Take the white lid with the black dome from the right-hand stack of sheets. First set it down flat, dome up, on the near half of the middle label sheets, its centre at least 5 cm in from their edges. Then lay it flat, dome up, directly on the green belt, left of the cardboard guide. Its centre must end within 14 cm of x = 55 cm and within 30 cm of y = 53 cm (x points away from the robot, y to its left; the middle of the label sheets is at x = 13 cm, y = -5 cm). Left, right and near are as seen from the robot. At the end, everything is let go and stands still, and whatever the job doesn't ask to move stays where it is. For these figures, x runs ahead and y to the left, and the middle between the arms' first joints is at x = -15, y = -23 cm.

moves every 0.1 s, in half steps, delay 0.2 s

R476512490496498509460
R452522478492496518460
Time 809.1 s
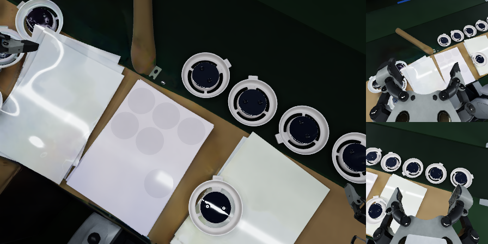C577 R606680253521560577597500474121e541671153 L427641333567556549560499420121e373650239

R442526472491496521460
R444526471491498521460
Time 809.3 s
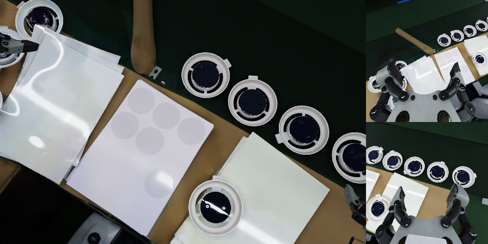C577 R603682252517563576597504475100e540671153 L427641333567556549560499420121e373650239

R445528473491498521460e504486452
R443528474491496521467e514482445
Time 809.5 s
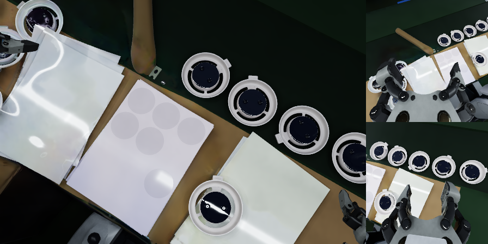C577 R597684249511566574597510476071e538671150 L427641333567556549560499420121e373650239

R444534469487494518482
R443532470488494520493
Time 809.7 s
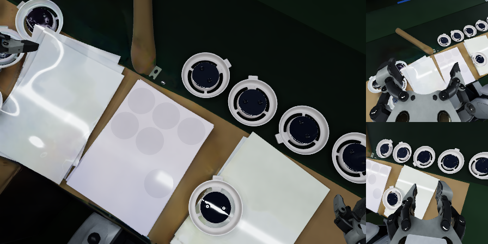C577 R592687247505569573595518476043e538670147 L427641333567556549560499420121e373650239

R442530472489496522500e510480456
R441530475491496521500e519474447
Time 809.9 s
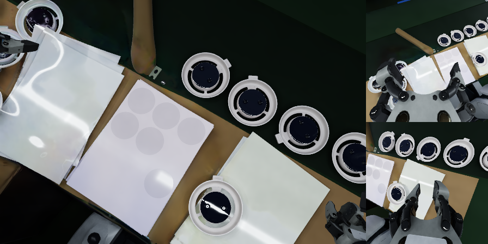C577 R586690244499572569595523477031e538669143 L427641333567556549560499420121e373650239

R443534470487494518500
R444534471488494520500
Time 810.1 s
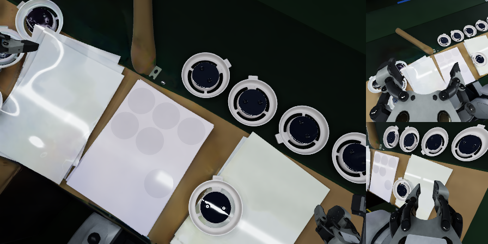C577 R580693242492573567592531477031e539667139 L427641333567556549560499420121e373650239

R444534476491496521500e515478465
R444536476489496522500e523472458
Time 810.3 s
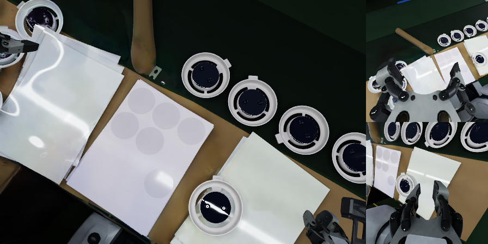C577 R574696239486576564591536478031e540665135 L427641333567556549560499420121e373650239

R444542469486494521500
R445538473488496520500
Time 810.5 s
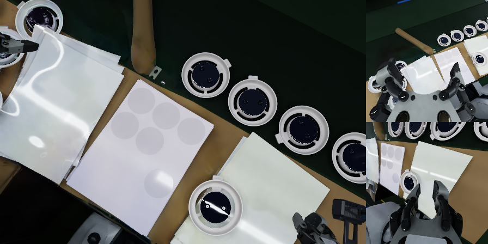C577 R568699237479576562588543478031e540664133 L427641333567556549560499420121e373650239

R444540476489496522500e517480477
R443540478490496524500e528476476
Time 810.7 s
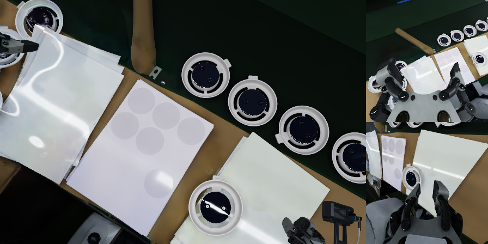C577 R563703234473577558585548478031e542662130 L427641333567556549560499420121e373650239

R470530482491496512500
R473526487494496510500
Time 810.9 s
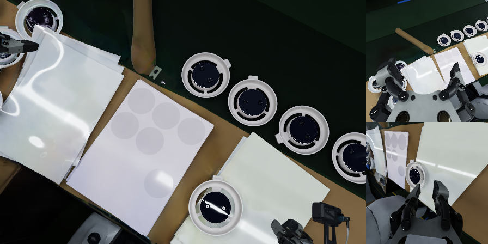C577 R557706233465575556581554477031e542660128 L427641333567556549560499420121e373650239

R470526491495498512500e520488494
R470528491493498513500e526486493
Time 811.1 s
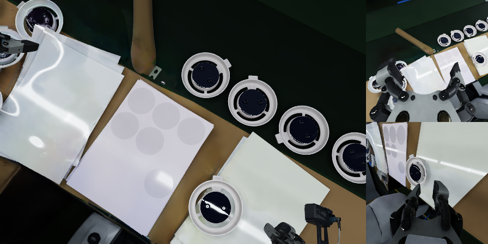C577 R554709231462576553579557476031e544659127 L427641333567556549560499420121e373650239

R484520491494496506500
R489516497496498505500
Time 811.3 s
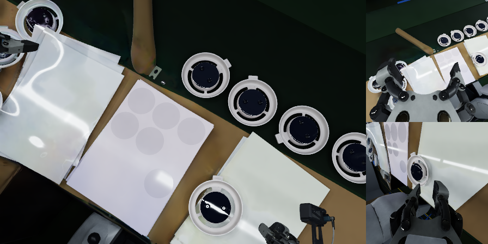C577 R551712231458574552576560476031e546658126 L427641333567556549560499420121e373650239

R490516503497500506500
R489516501498500508500e521494505
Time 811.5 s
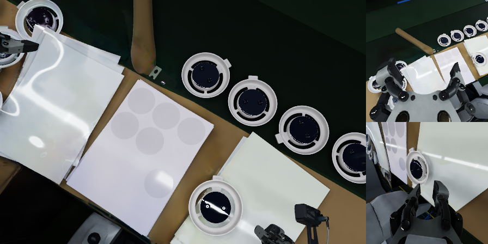C577 R549714230456575550575561476031e547658126 L427641333567556549560499420121e373650239

R492512502498500505500e523492501
R496514497497498504500
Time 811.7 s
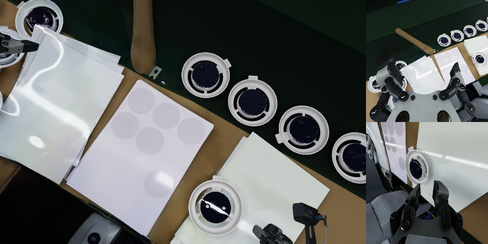C577 R548715230454574549574563475031e548658127 L427641333567556549560499420121e373650239

R494512501497498504500
R494512501497498504500
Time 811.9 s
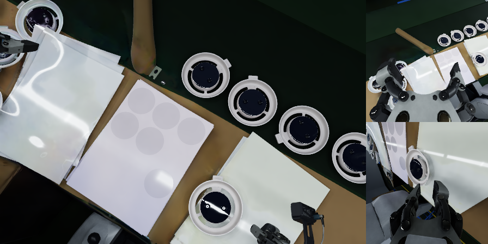C577 R547717230452573548572564475031e550657127 L427641333567556549560499420121e373650239

R494510501497498504500
R496506502e513496502
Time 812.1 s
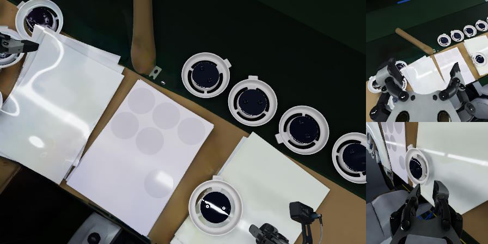C577 R546718230451573547572565475031e550657128 L427641333567556549560499420121e373650239

R497500504e511494499
hold
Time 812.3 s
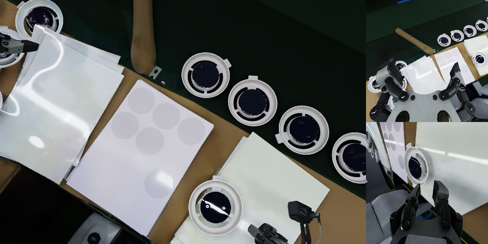C577 R546719230450573546571565474031e551657128 L427641333567556549560499420121e373650239

hold
hold
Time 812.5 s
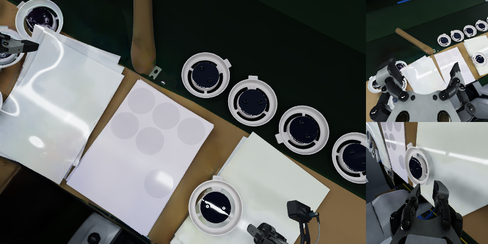C577 R545719230449573546571566474031e552657128 L427641333567556549560499420121e373650239

R491520514
R480542527
R470550532
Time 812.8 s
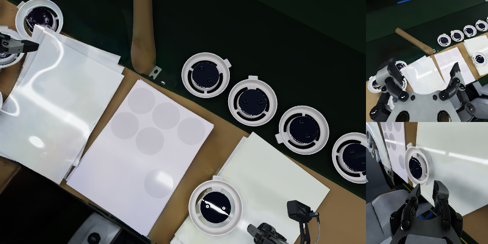C577 R545720230450573546571565474031e552657129 L427641333567556549560499420121e373650239

R468546533
R474534528
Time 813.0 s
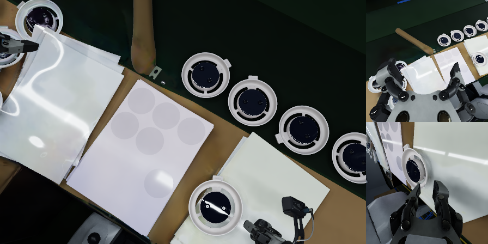C577 R543725233450573546571565474031e551659131 L427641333567556549560499420121e373650239

R481522519
R491510509501500502470
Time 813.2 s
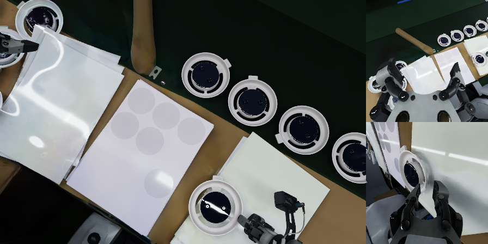C577 R540729236450573546571565474031e549662134 L427641333567556549560499420121e373650239

R496502505501500502470
R499500503500500500483
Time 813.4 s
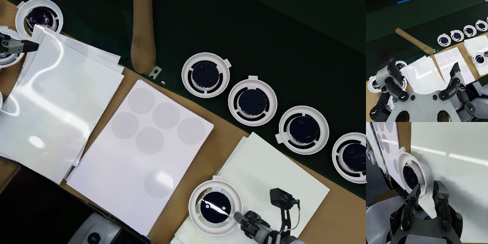C577 R539731237450573546571565474024e549663136 L427641333567556549560499420121e373650239

R499500503500500500495
hold
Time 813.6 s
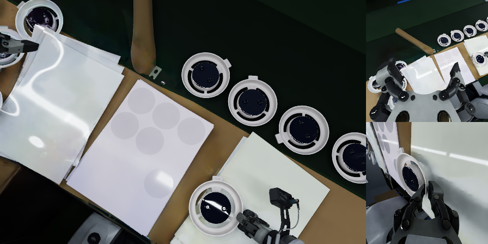C577 R539731237449573546571566474006e549663136 L427641333567556549560499420121e373650239

hold
R500480500
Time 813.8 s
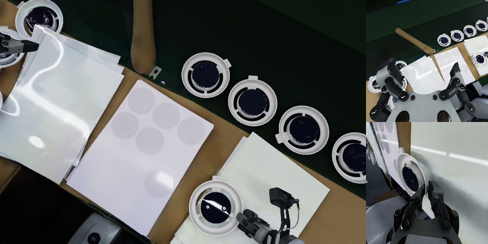C577 R539731237449573546571566474006e549663136 L427641333567556549560499420121e373650239

R500462500
R487444505
R474438507
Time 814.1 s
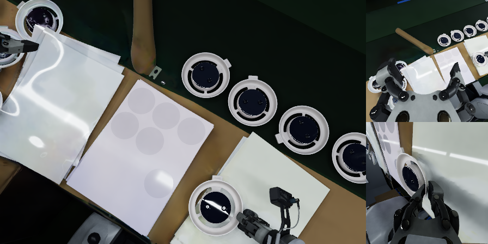C577 R539729238449573546571566474006e549663136 L427641333567556549560499420121e373650239

R478460505
R491486500
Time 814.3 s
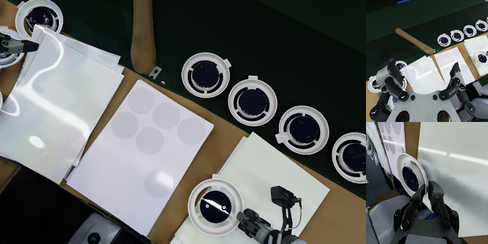C577 R537723238449573546571566474006e549662135 L427641333567556549560499420121e373650239

R500502496
hold
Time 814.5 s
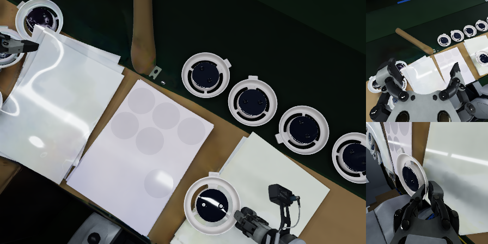C577 R535720239449572547571566475006e549662134 L427641333567556549560499420121e373650239

hold
R475498509500498500496 L500520479495498498460
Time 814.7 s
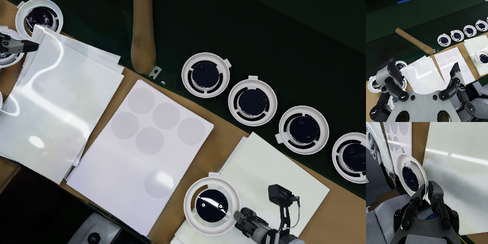C577 R535720239449573546571566474006e549662134 L427641333567556549560499420121e373650239

R448496521500494500496 L501540461486496496460
R431490533503490501496 L502554449482494496460e483490434
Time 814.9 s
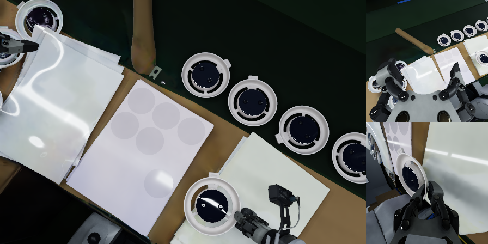C577 R535720239449573546571566474006e549662135 L428642333567556549560498420115e373650238

R433488536503490501496 L503552451484494495460e475478429
R434490533503490501496 L499556448483494498460
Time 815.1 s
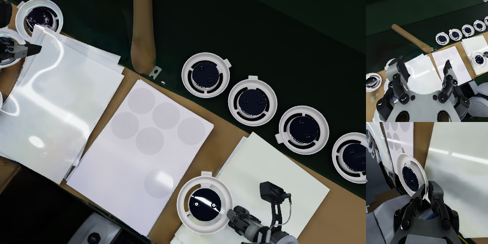C577 R529720241448573544572565476006e548663136 L428646329567557547562493421083e373651233

R434492533503490501496 L499554448483494498468
R434494533501490502496 L502552449485494497484e489478438
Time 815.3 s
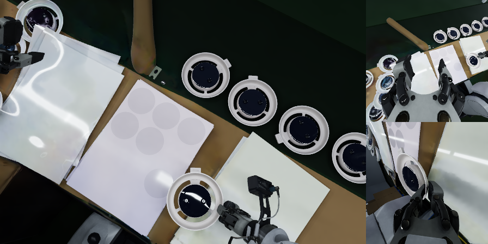C577 R523720244447573543573565478006e546665139 L428651324567559546563488423054e371649227

R434496533501490502496 L504554448484494495495e485470438
R434496533503490501496 L501558447480494497500
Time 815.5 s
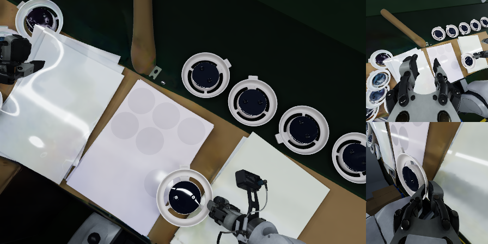C577 R516719247445573541573565481006e545667143 L428656319567560544565483426033e371648221

R434498533503490501496 L502554449482494496500
R434498533500490500496e492514545 L505552450484494495500
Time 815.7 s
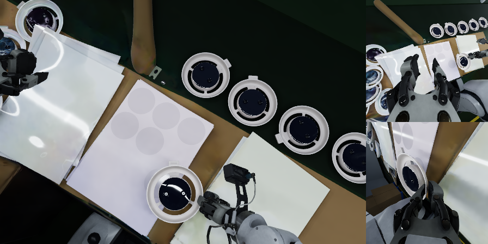C577 R510719249444573539574566483006e543669146 L428662314567562542566478428031e370646215

R434500533500490500496e492512548 L505552450484494495500e507484451
R435502535503490501496 L505552450484494495500e507482453
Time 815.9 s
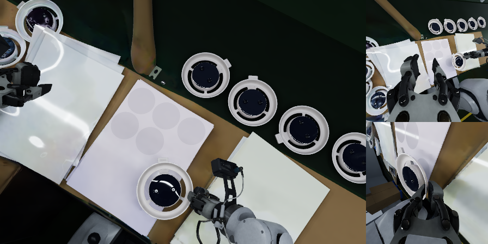C577 R504720252443573537574566486006e542670150 L429667309566563540567473431031e371645210

R434506533501492502496 L502554449483494498500
R436508532501492502496 L505554450484494495500
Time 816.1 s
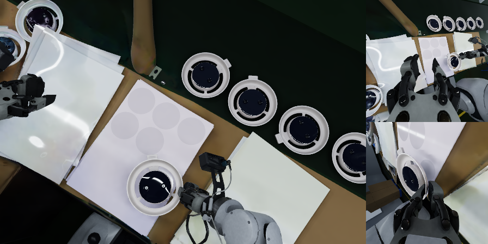C577 R497720255442573535575565488006e541672155 L429672304567564538568468434031e373644205

R436510532503490501496 L506552452484494495500
R437518531502490499496 L506554452482494496500
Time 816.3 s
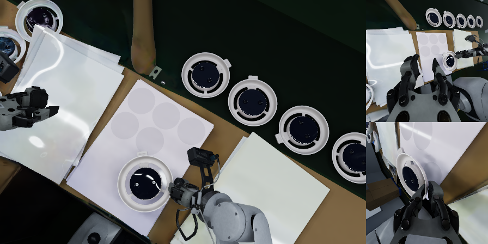C577 R491721258440573534575566490006e539673159 L429677299567566535569463438031e374643201

R439524531500490500496 L504554452484494495500
R456532524501494502496 L505554454484492495500
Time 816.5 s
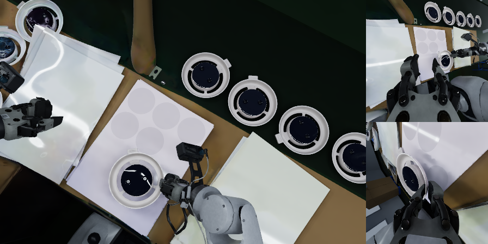C577 R485723261439573532575566493006e536673163 L430683295567567533570459441031e376642197

R471538518 L505556454482492496500
R486532508 L507554453483494493500
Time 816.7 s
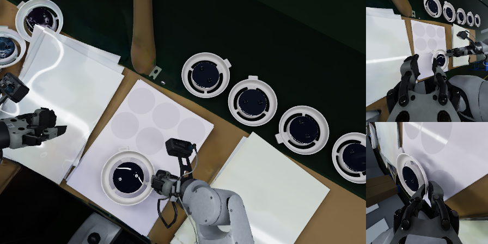C577 R479726263438573530575566495006e534674167 L430688290567567530570455445031e378642194

R493520504 L505556454483494493500
R500506504502500499522 L505558454482492496500
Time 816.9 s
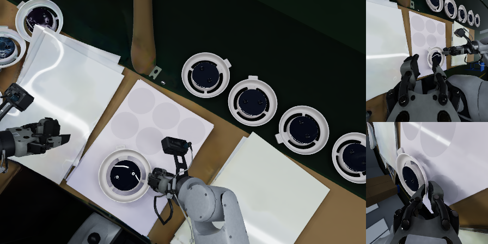C577 R477730264438573530575566496006e532674169 L431693286568568528571451449031e380642191

R501498502500500500522 L508558455484494495500
R510486497500498500517 L509554461484494495500
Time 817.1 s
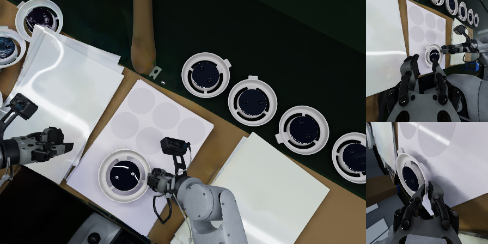C577 R477732265438573530575566495007e532674170 L431699281568568526571446454031e382641189

R519478492 L506552465485494497500
R531460490502500499509 L506540474489496497500
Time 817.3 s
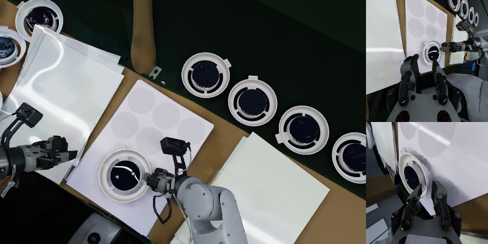C577 R477731264438572530575566496024e532674170 L432704277569569523571443458031e384641187

R538446486502502499509 L507530480492496498500
R537450485500502500506 L507522487495496498500
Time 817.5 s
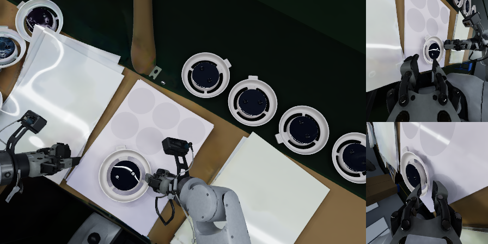C577 R479728264438572529575566496028e533674168 L433709274569569521571440463031e385642186

R527448488500500500527 L506518490496498497500
R519448490500500500526 L505516493496498497500
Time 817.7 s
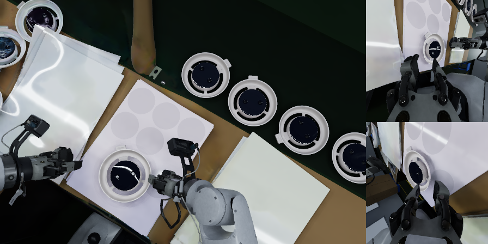C577 R483723262438572530575566496034e536674166 L433712272569569520571439465031e386642186

R515450494502500499516 L504514495
R513460495e532494501 L504510498497498499500
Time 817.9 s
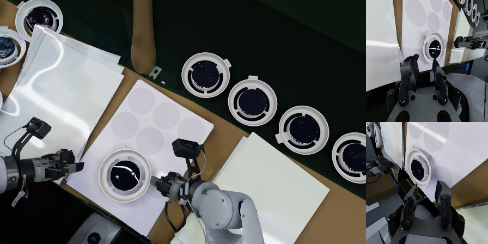C577 R485717261438572530575566496051e537673165 L434714271570569519571438466031e386642186

R510468497e536492503 L504508498
R511480499 L503506496
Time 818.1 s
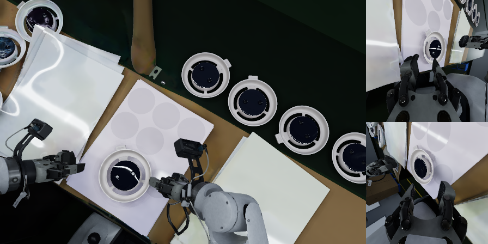C577 R486713260438572530575566496060e539673165 L434715271570569519571438467031e387643186

R507490501 L504510495497498499500
L504514495495498498500
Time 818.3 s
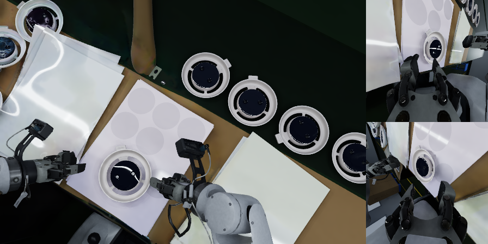C577 R487710260438572530575566496060e542672165 L434715270570569519571437467031e387643186

Re523494506 L504514495
Re526492506 L504510498
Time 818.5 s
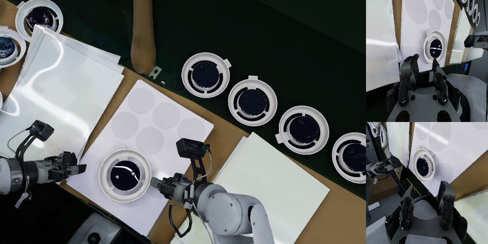C577 R487709260438572530575566496060e543672165 L434716270570569519571437469031e387643186

R504502500 L504510498497500499500
L504510498
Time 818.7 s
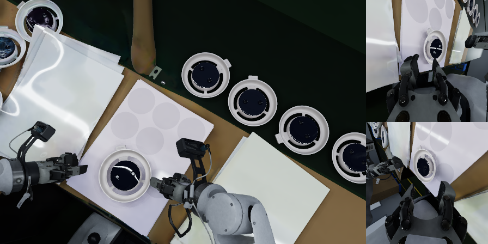C577 R487709260438572530575566496060e545672165 L435718270570569518571436470031e387644186

L504510498497498499500
L504510500
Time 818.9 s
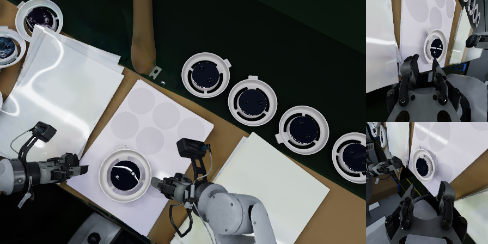C577 R488709260438573530575566496060e546671165 L435719269570569518571436470031e388644187

Re523492506 L504508500
Re522494506 L503504501
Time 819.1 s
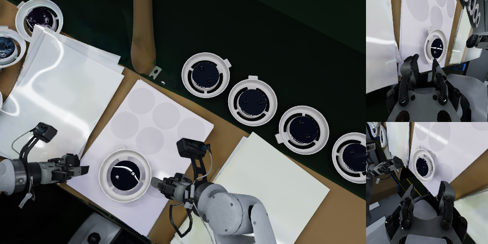C577 R488709260438573530575566496060e546671166 L435720269570569517571435471031e388644187

R504502500
hold
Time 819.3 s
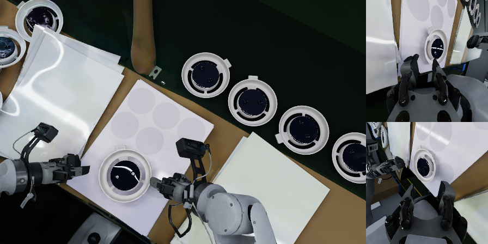C577 R487709260438572530575566496060e547671166 L435720269570569517571435471031e388645187

hold
hold
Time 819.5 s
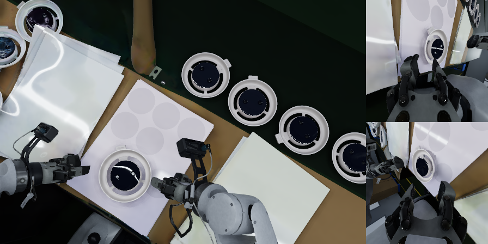C577 R488709260438573530575566496060e548671166 L436720269570569517571435471031e388645187

hold
hold
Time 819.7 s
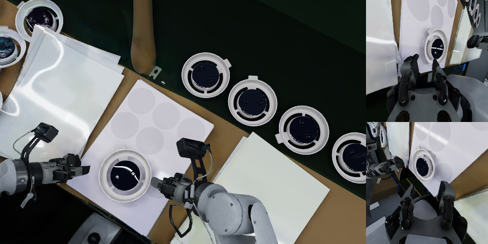C577 R487709260438573530575566496060e548671166 L436720269570569517571435471031e388645187

hold
hold
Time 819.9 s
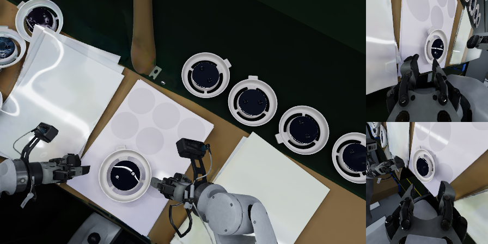C577 R487709260438572530575566496060e548671166 L436720269570569517571435471031e388645187

L519520501
L535542502
L548550504
